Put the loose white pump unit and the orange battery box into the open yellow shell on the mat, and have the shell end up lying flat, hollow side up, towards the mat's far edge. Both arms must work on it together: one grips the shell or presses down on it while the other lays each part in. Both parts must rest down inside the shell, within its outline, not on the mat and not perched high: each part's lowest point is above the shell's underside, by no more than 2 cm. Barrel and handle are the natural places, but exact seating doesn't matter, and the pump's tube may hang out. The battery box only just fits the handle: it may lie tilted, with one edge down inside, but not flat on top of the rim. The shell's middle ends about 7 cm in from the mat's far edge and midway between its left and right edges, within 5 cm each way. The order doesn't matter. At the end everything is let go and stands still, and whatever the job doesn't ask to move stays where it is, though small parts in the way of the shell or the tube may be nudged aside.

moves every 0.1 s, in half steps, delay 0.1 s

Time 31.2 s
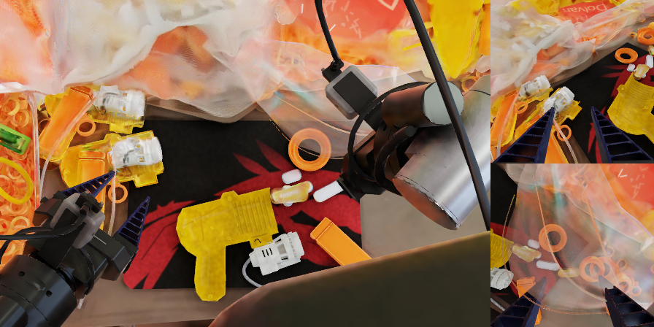C580 R537710286484596521574497567072e591659233 L465710276549549572579509440050e405634179

R489518444485492492493 L522520491491524507489
R488520437489494492493e509496508 L520522489491528509490
R490518446491494494500e518492513 L515516492492522509495
R493514454496494497494 L513516494491524509489
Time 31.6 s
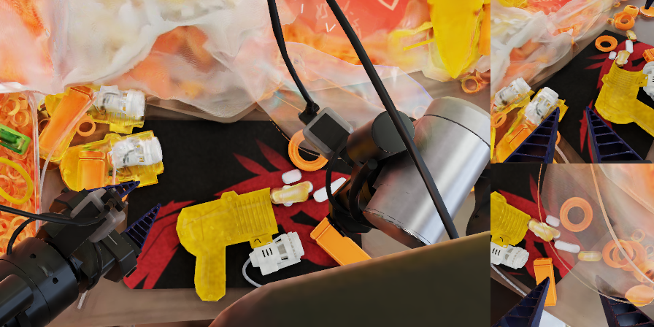C580 R535714273489599510570500571065e590659234 L469714274558556559567509426038e399628195

R491514454500498500494 L515516492491528507490
R492512458 L506512499495522507494
R493510468500500500493e517492505 L505514493492522509489
R494508473500500500494e520490513 L507512493492524509490
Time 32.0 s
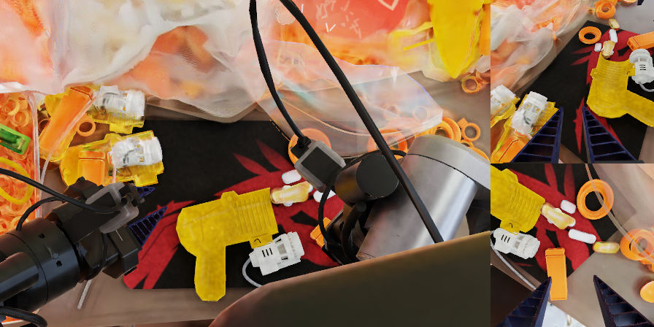C580 R534716265490599510569500572058e591659231 L473717273565562544552506415026e397621211

R498506477 L506508499495522507495
R496504487 L502506498495512505500
R498504488 L500506500495514505500
R498504488e512492514 L503508496493518505500
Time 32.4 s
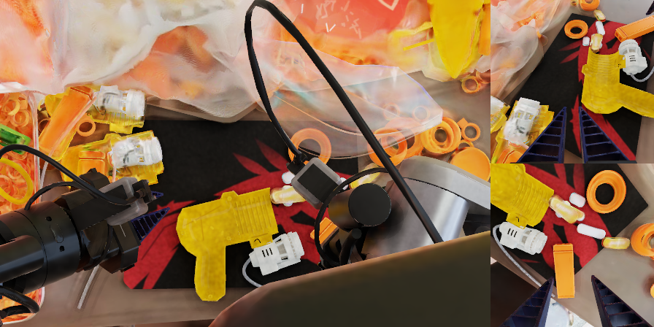C580 R533718261490599510569500572054e594658232 L474718272567567533541504409019e399615224

R496504485e515490519 L500506500495520507500
R497502491 L498506498495516507500
R496502489 L500506500495516505500
R498504489 L502508498495518505500
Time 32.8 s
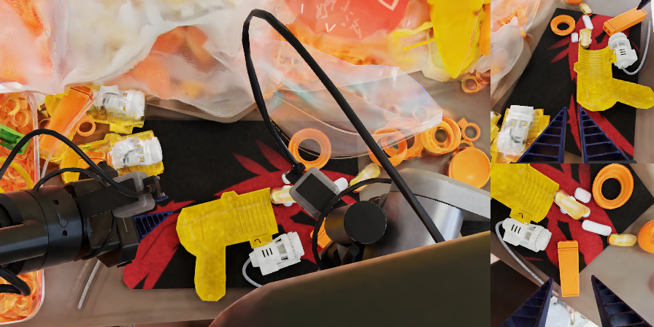C580 R532718259490599510569500572054e595657234 L475719271568570521529501404019e403610235

R497502491e510492516 L500506502499510504500
R499500496e509492518
hold
hold
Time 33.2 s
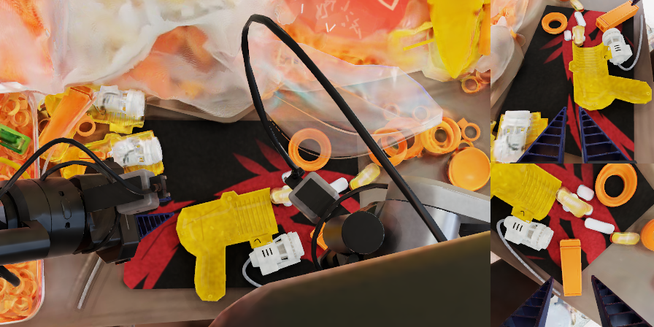C580 R532719258490599510569500572054e596656236 L476720271568572516523500403019e405610238

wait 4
R503516496 L512510498
R503530492500496500500 L525522498
R508542491 L535528497
R505546495 L532532503
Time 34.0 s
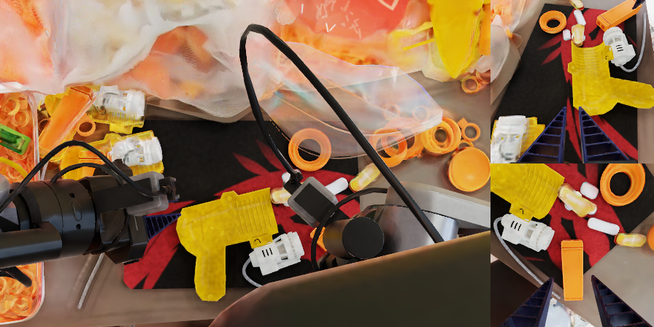C580 R532723257489599510568500573054e597656235 L479723271568572516523500403019e407613239

R505536497e507496505 L524524504
R505524497e505496509 L515516504
R502510502500500500460 L508508503500498500481
R502504500500500500460 L504502499498500500481
